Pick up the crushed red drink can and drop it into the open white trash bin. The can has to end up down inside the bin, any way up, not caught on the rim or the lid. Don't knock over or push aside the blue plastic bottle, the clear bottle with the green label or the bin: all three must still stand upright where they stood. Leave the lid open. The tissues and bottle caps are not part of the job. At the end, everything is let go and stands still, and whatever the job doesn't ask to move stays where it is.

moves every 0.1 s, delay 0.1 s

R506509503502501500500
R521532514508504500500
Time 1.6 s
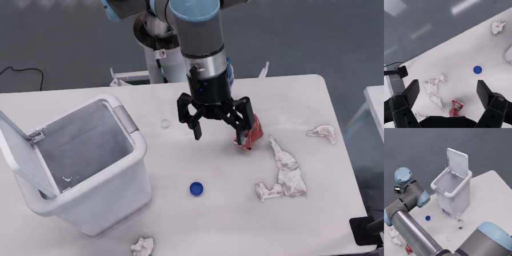C562 R512664326518589459591469472088

R542565530515508500500
R561600551523512501500
R553587546520511501500
R559604563524514504500
R543578549518510503500
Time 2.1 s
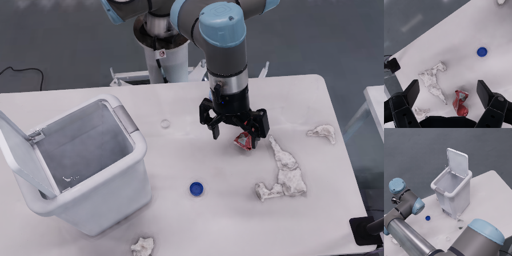C562 R524683336515595472588474461088

R546591564521513506500
R544596574522515509500
R534578562518512508500
R529574564517512509500
R521558552513509508500
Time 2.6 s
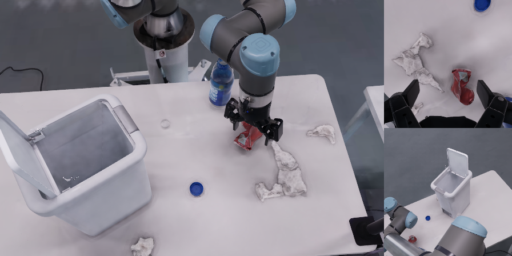C562 R537710354507599491583490445088

R514540538509507506500
R508526524505504504500
R504514514503502503500
R502507507
R501504504
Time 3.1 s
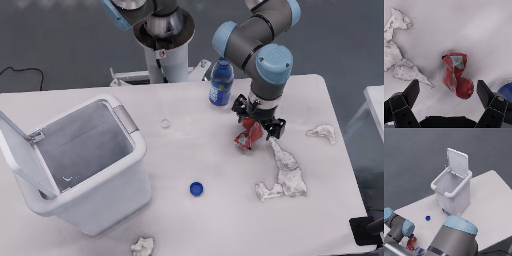C562 R541721365501600500580499440088

R500502502
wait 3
R499507501
R498512502500501500500
R497517503
R497521504500502499500
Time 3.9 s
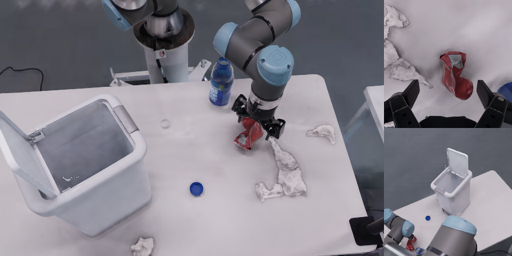C562 R541723366499600500580501439088

R497522505
R496523505
R497518504
R498519502
R499519501
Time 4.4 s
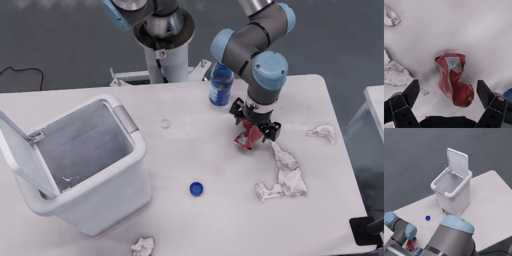C562 R540729367500600500579500438088

R499521500
R500522500
R500522500
R500521500
R500520500
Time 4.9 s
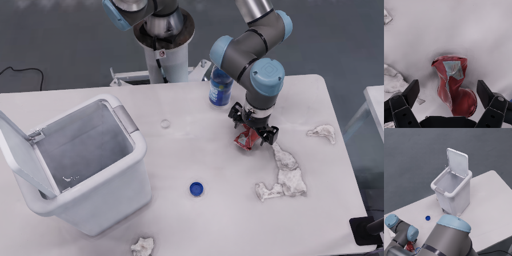C562 R540735367500600500579500438088

R500518500
R500515500
R500511500500501500460
R500507500500501500460
R500504500500501500460
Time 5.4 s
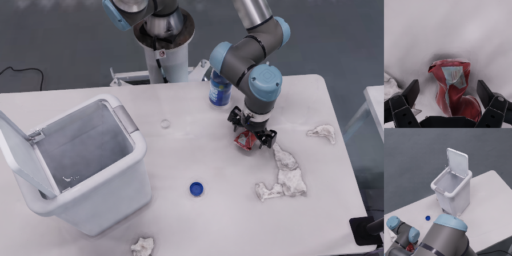C562 R540741368500600500578500438088

hold
R500501499500500500460
R500500499500500500460
R500500499500500500460
R500499499499500500460
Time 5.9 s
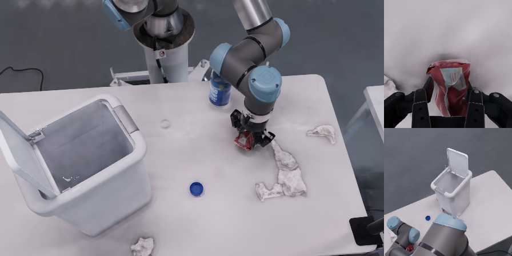C562 R540741368500600501578500437046

R500499499499500500460
R500499499499500500460
R500499500500500500460
R500499500500500500460
hold
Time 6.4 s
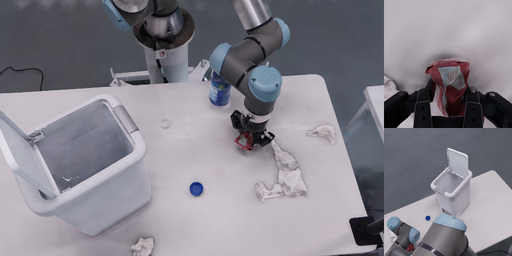C562 R540742367500600500578500437041

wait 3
R500493500
R500487500
R501481500
R501477499
R501475499
R501480499
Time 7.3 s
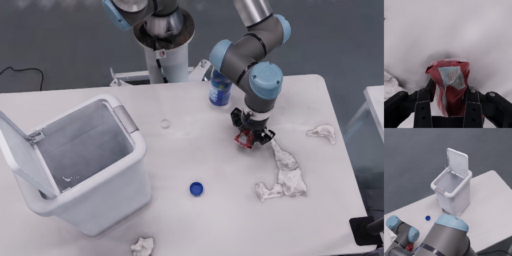C562 R539737368500600500578500437041

R501486499
R501492499
R501495499
R501497499
hold
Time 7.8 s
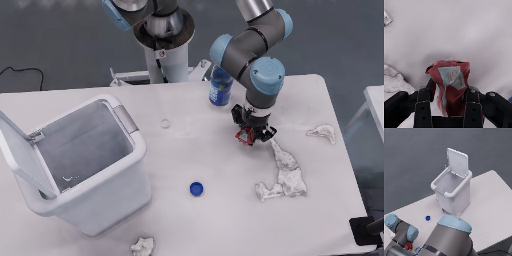C562 R540734368500600500578500437041

hold
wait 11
R499498497
R497489488
R493476473
R488458456499499500490
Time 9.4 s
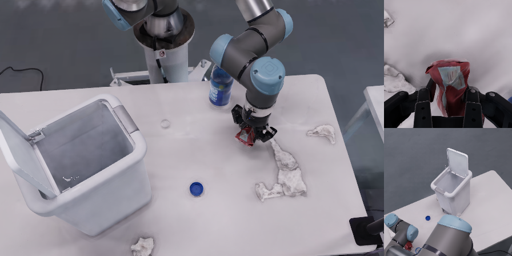C562 R540733367500600500578500437041

R479440440
R468422427498499499490
R455404418497499499490
R461421435
R449410435
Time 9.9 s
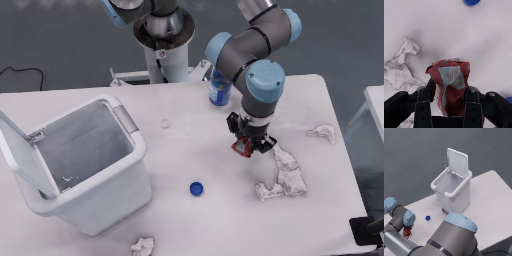C562 R533715349500600499578499438041

R437400437497500500490
R447418451
R433405452497500501490
R421395458497499501490
R435415468
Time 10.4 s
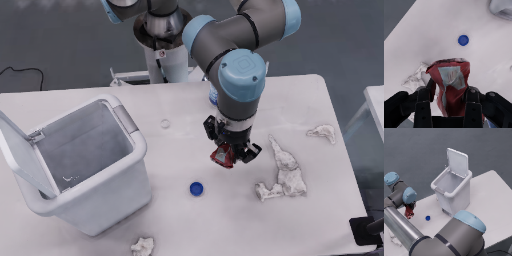C562 R517688331501600496579497438041

R423406473
R417402481498499501490
R433422488
R427418494
R427420501498500501490
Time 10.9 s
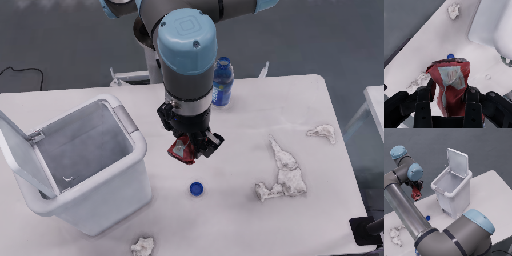C562 R495660322500600494579497439041

R427422506
R434430509
R449446509
R466464507
R480479505
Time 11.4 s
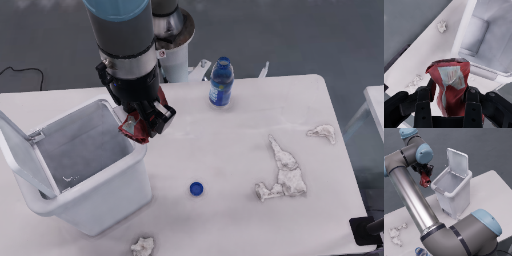C562 R475639323499600493579496439041

R489489503
R495494501
R497497501
R499498500
hold
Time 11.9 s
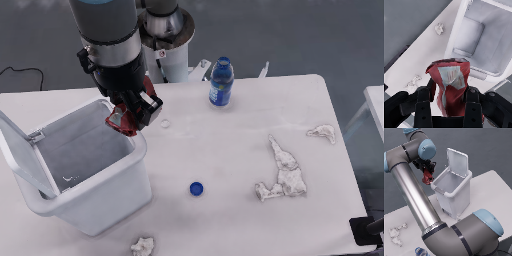C562 R471636324499600493579496439041

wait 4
R468517492499500501490
R409552484
R411552485
R392564488
R419548494
R445534497
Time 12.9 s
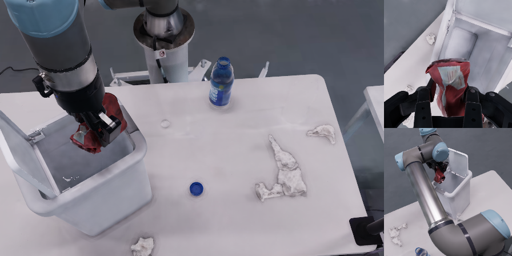C562 R451647320498600492579496439041

R468520499
R484511500
R493506500
R497504500
R499502500
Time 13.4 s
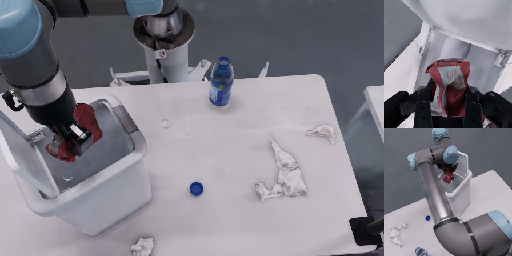C562 R440653320498600492579496439040

hold
hold
hold
R500500501500500500540
R500500501500500500540
R500500501500500500540
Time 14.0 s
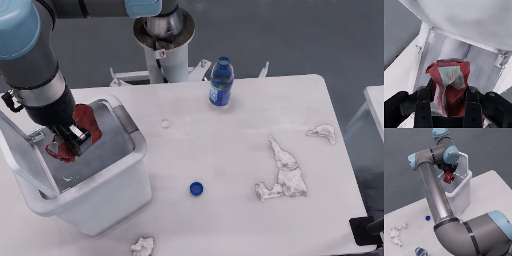C562 R440653320498600492579496439040

R500499500499500500540
R500499500499500500540
R500498500499500500528
R500498501500500500512
R500498501500500500508
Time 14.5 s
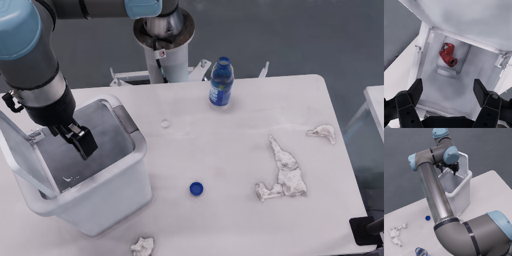C562 R440654320498600492579496439081

R500498501500500500507
hold
hold
hold
hold
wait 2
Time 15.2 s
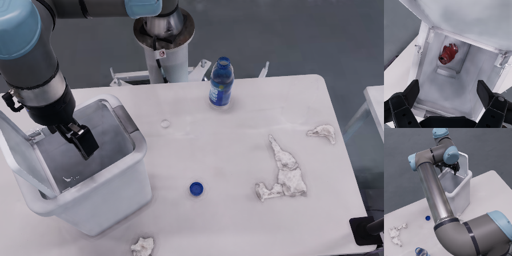C562 R440653320498600492579496439088

R505485501
R516454505
R525425513
R528420516
R523437515
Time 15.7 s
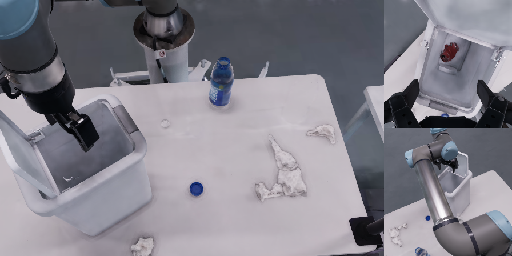C562 R443643321498600491579496439088

R515460511
R508479506
R504492503
R502498500
hold
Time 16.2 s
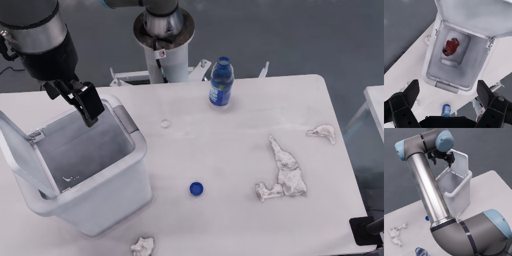C562 R447630325498600491579496439088

R501502499
R501502499
R501503499
R501503499
R501503499
R501503499
R501503499
R500503499
R500502499
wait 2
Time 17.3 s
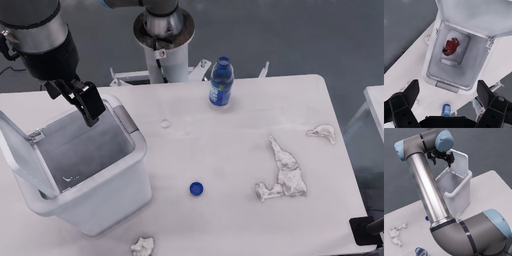C562 R448630324498600491579496439088

hold
hold
hold
hold
hold
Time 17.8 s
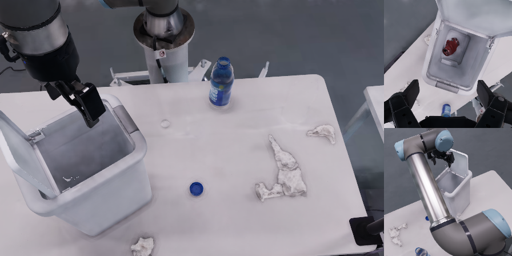C562 R448631324498600492579496439088

hold
hold
hold
hold
hold
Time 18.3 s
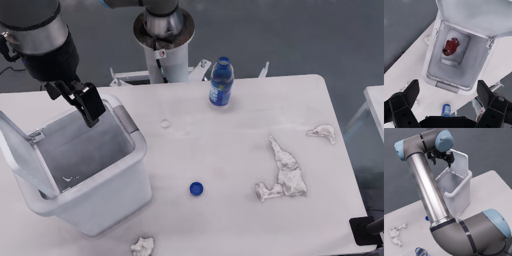C562 R448631324498600492579496439088

hold
hold
hold
hold
hold
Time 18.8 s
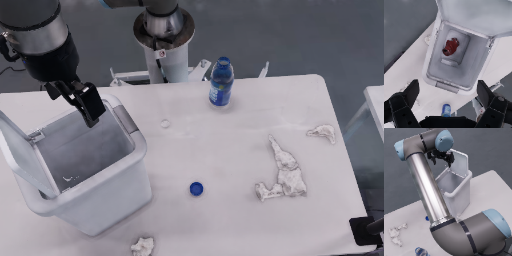C562 R448631324498600492579496439088

done
